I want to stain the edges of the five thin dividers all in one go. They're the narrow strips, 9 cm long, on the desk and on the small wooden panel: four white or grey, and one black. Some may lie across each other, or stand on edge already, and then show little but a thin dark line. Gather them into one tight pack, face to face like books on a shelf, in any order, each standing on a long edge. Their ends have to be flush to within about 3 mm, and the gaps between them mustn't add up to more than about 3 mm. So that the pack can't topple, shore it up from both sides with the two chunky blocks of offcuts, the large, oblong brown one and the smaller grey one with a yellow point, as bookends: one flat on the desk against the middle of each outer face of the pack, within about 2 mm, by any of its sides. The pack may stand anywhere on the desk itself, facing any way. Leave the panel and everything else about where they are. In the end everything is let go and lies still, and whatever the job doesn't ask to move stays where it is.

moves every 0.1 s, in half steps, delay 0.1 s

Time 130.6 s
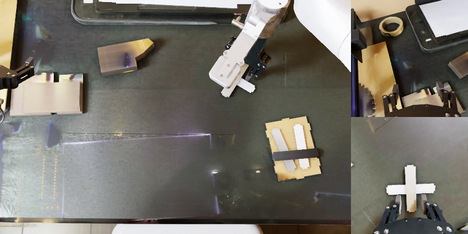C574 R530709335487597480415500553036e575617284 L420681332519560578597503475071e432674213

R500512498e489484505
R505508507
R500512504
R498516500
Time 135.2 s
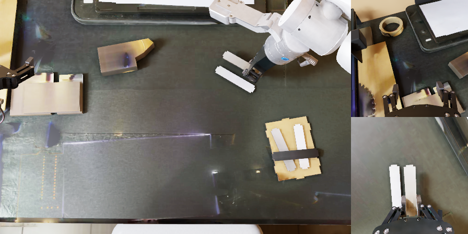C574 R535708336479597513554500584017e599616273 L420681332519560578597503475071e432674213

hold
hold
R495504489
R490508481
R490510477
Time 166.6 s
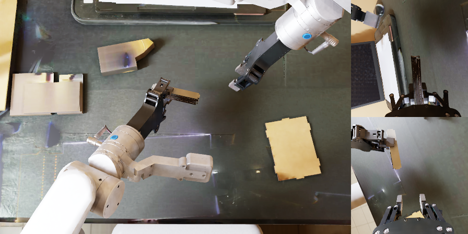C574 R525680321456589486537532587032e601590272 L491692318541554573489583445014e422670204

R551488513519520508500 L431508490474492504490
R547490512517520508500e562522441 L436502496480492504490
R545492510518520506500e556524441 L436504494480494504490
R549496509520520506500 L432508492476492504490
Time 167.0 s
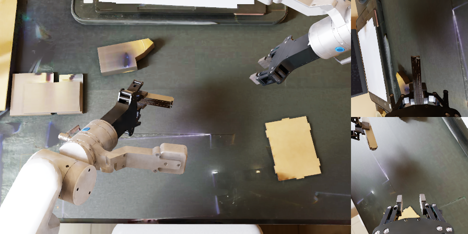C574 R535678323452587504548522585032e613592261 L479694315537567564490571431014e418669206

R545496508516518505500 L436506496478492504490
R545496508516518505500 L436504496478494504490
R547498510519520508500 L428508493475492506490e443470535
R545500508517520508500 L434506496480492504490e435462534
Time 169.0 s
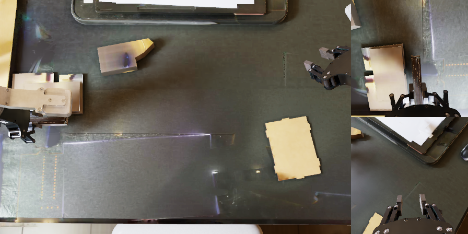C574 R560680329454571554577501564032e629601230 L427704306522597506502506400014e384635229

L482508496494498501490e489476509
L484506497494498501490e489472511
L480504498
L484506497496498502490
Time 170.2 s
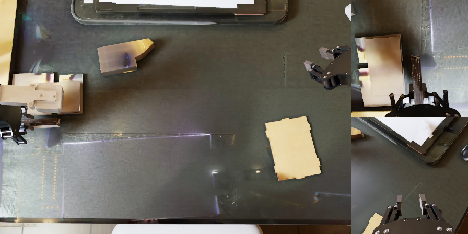C574 R560680329454571554577501564032e629601230 L423706306521598501504501400014e382630232

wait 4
L498506502
L496510502
L496512502
L496512502e495484510
L496514502e495480512
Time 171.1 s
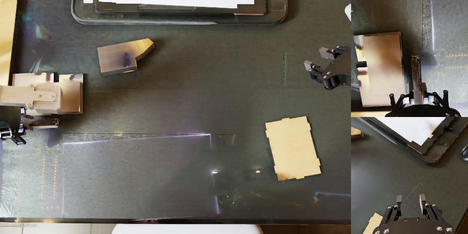C574 R560680329454571554577501564032e629601230 L422708306521598501504500400014e382629232

L492508503
L496508502
L500510502
L500508500
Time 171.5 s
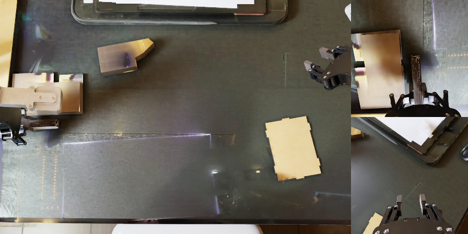C574 R560680329454571554577501564032e629601230 L421710306521598501504501400014e382627233

L502510498e497486508
L500512500e497484510
L494506501
L496508502
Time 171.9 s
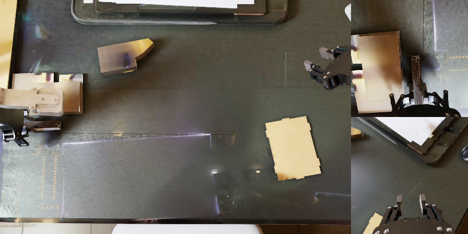C574 R560680329454571554577501564032e629601230 L422711306521598501504500400014e381626234

L498512500
L500500500
hold
hold
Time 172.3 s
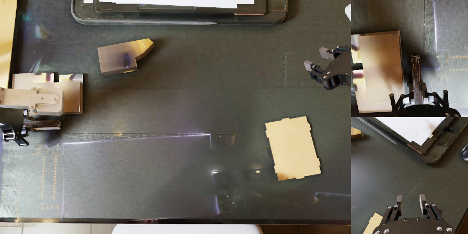C574 R560680329454571554577501564032e629601230 L422711306521598501504500400014e381625234

hold
L500502500
L500504500
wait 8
L500504500500500500514
L500504500500500500510
L500502500500500500508
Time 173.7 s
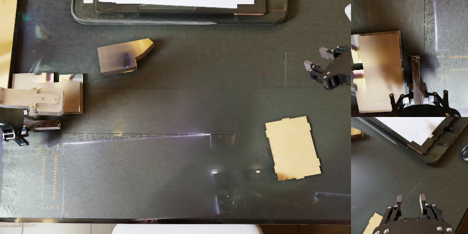C574 R560680329454571554577501564032e629601230 L422712306521598501504501400019e381625234

L500500500
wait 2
L500492500
L500486500
L500476502
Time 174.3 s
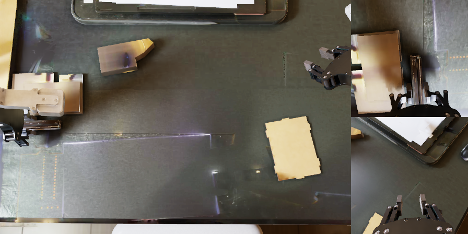C574 R560680329454571554577501564032e629601230 L422712306521598501504500400023e381625234

L500470504
L518460520502498500509
L537452536500496502509e509488537
L554464549502496502519e519496556
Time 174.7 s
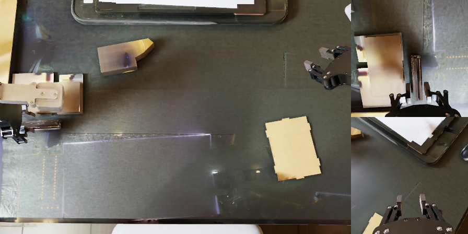C574 R560680329454571554577501564032e629601230 L424706307521598501506499400028e382624236

L556482551502496504515
L548494541500496504510
L550496541500496504515
L552496545500496504514e533496559
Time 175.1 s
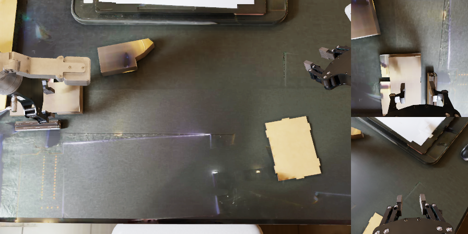C574 R560680329454571554577501564032e629601230 L434703316518598502509500400046e387625246

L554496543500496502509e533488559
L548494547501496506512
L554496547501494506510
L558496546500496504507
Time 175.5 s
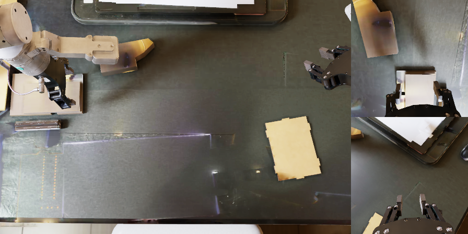C574 R560680329454571554577501564032e629601230 L444703325515599502513500401063e394625257

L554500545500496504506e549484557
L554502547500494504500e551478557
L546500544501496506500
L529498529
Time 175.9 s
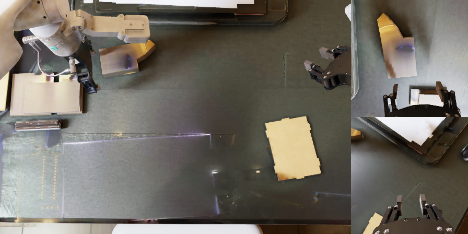C574 R560680329454571554577501564032e629601230 L455703334512599502516500401070e404624268

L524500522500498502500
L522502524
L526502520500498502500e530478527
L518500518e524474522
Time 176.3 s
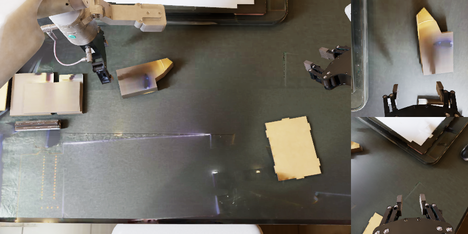C574 R560680329454571554577501564032e629601230 L461704338511599502518499402070e410624273

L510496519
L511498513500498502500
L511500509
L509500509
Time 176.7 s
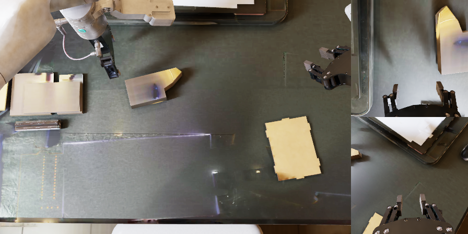C574 R560680329454571554577501564032e629601230 L464704341510599502519500402070e414621276

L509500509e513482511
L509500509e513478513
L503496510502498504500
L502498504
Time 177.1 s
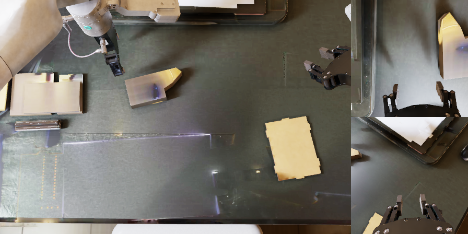C574 R560680329454571554577501564032e629601230 L466704342510600501520500402070e417619278

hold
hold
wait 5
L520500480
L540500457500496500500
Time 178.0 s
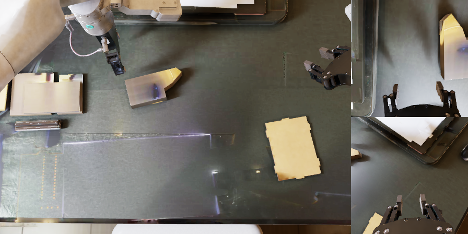C574 R560680329454571554577501564032e629601230 L466704342508600502521500402070e417619278

L536500461
L536500461500498498500
L542500454500494498500
L538502459
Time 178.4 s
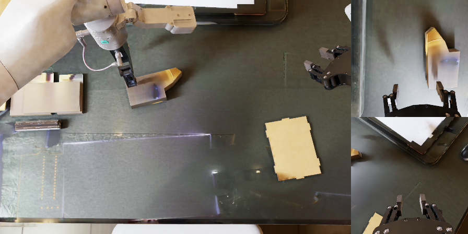C574 R560680329454571554577501564032e629601230 L473704335508600503524501403070e416620277

L531502465
L531502467500496500500e502506498
L536504463
L520502478
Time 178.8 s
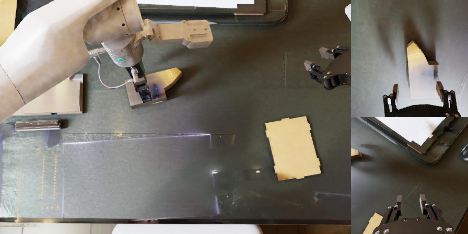C574 R560680329454571554577501564032e629601230 L480704328509600503527500404070e416622277

L511514489
L506520497
L507524495
L504518498
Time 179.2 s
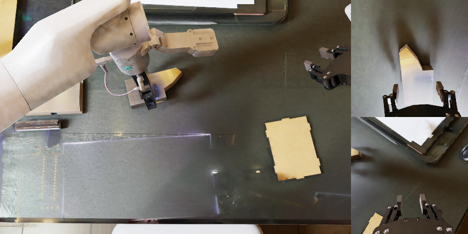C574 R560680329454571554577501564032e629601230 L481707325508600503526500404070e416624276

L504514498
L504514500
L504514500
L502514500e502496502
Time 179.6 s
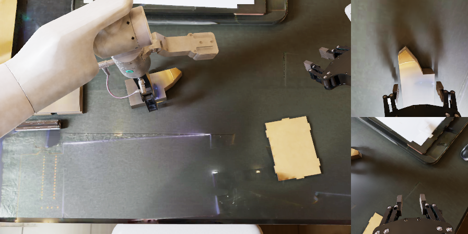C574 R560680329454571554577501564032e629601230 L482710325508600502526500404070e417626276

L502512498e502492504
L500504500
hold
hold
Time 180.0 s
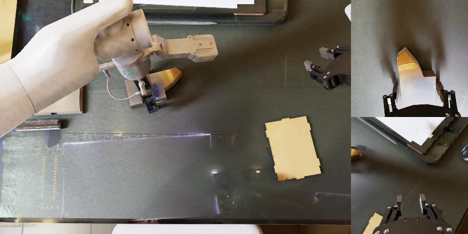C574 R560680329454571554577501564032e629601230 L482712325509600502526500404070e417625276

hold
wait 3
L502500500500500500470
L500500500500500500470
L500500500500500500479
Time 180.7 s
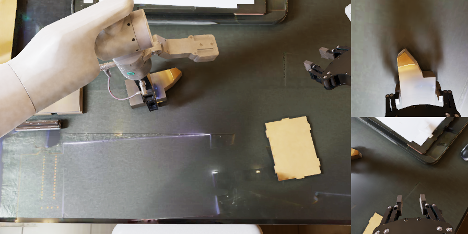C574 R560680329454571554577501564032e629601230 L482712325509600502526500403060e418625277

L498500500500498500484
L498500500500498500484
L500500500500500500484
L493472489500510500490
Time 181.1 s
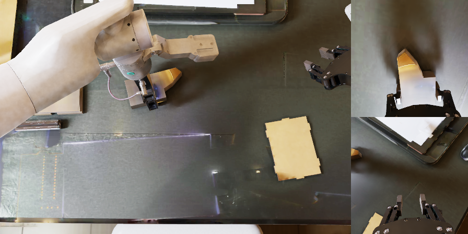C574 R560680329454571554577501564032e629601230 L482712325509600503526500404058e417624277

L486444481500518500490
L474454476502528500490
L467482467502536500490
L462498456500540502490
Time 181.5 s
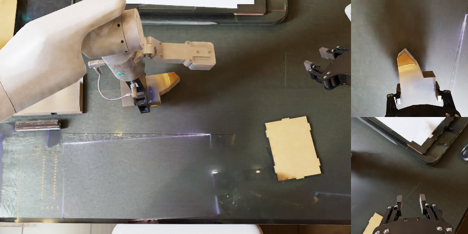C574 R560680329454571554577501564032e629601230 L479705320510600501511500401058e412618276

L464498457502540500490
L466496457502538500490
L466498457500538502490
L468496459500538502490
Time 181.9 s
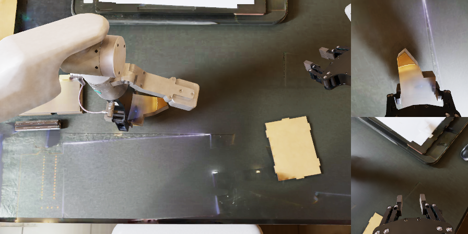C574 R560680329454571554577501564032e629601230 L473705311510600499482501402058e404613272

L466496459500538500490
L463498460500538500490
L461498460500538500490
L461498462500538500490
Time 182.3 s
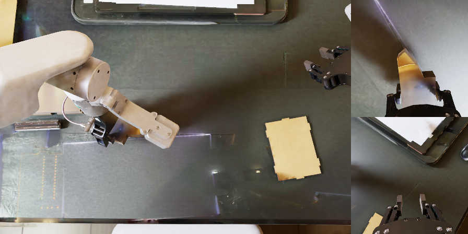C574 R560680329454571554577501564032e629601230 L466704303509600496455501411058e398609267

L459498464500538502490
L459498468500538502490
L459500470500538500490
L454500472500538500490
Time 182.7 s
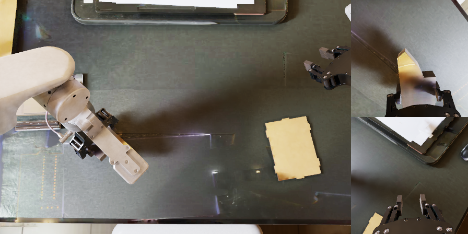C574 R560680329454571554577501564032e629601230 L458704296507600494431500427058e393605262

L450500473500538500490e476474472
L448502479500538500490e478474472
L443502485502538500490
L441502489500536500490
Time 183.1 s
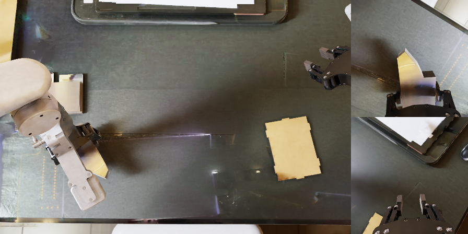C574 R560680329454571554577501564032e629601230 L448704291505600492413501450058e388602256

L438504492500536500490
L440504498502534500490
L448504497500528500490
L460502498500520500490
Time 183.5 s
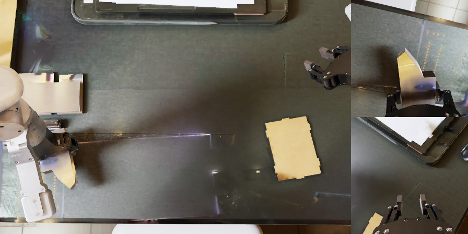C574 R560680329454571554577501564032e629601230 L436705289503600491403501475058e384601250

L478500500500510500490
L482500500500510500490
L480502500500512500490
L478502500500510500490
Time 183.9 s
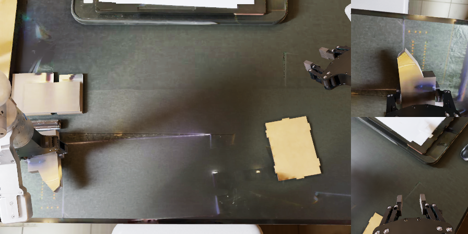C574 R560680329454571554577501564032e629601230 L431706289502600491401501486058e383600247

L482502500500508500490
L486500501500508500490
L486500499500506500490
L486500501502506500490
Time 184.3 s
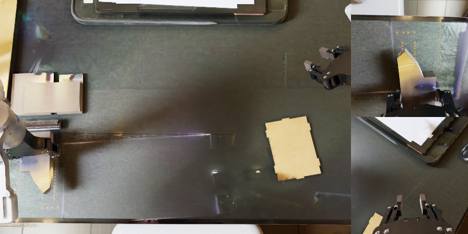C574 R560680329454571554577501564032e629601230 L428706289501600491400500492058e382600245

L486502501500506500490
L492500499
L496500500
hold
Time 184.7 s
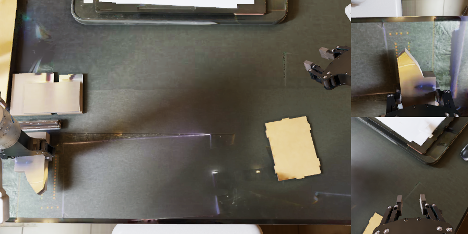C574 R560680329454571554577501564032e629601230 L426706289501600491400500495058e381601244

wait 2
L500506504
L499510506502502500490
L500512504
L502512502
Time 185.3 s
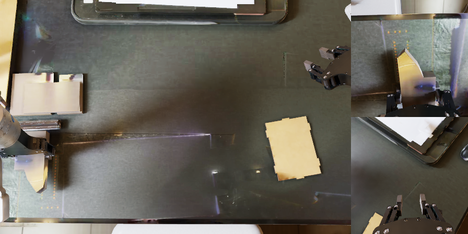C574 R560680329454571554577501564032e629601230 L426707290501600492400500496058e382601245

L502512504
L502512504
L500512502
L500514502
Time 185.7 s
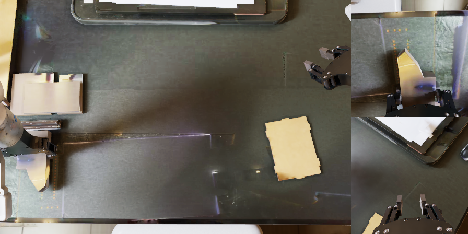C574 R560680329454571554577501564032e629601230 L426709290501600492400500496058e382601246

L500510500
L500510500
L500512500
L500516498
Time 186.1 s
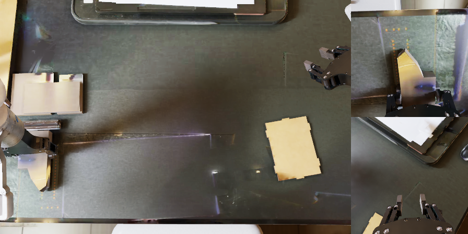C574 R560680329454571554577501564032e629601230 L426711291501600492400500496058e383602247

L502516498
L502514498
L500500500
L500500500
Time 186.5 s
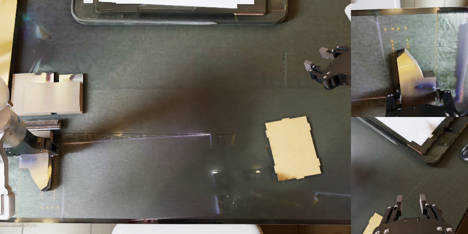C574 R560680329454571554577501564032e629601230 L426712291500600492400500497058e383602248

L500498500
hold
hold
hold
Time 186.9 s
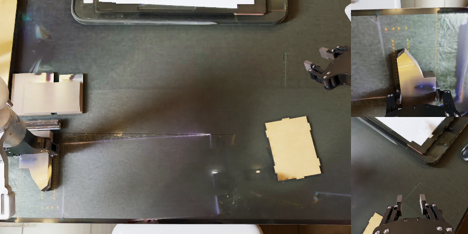C574 R560680329454571554577501564032e629601230 L426712291501600492400500496058e383602248

hold
L500500504
L499500508
L501500510
L501500510
L501500512
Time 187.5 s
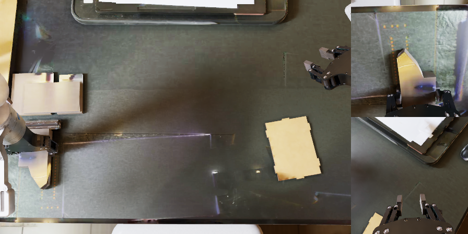C574 R560680329454571554577501564032e629601230 L425712292500600491400500496058e384602249

L501500512
L503500512
L503500510
L503500510
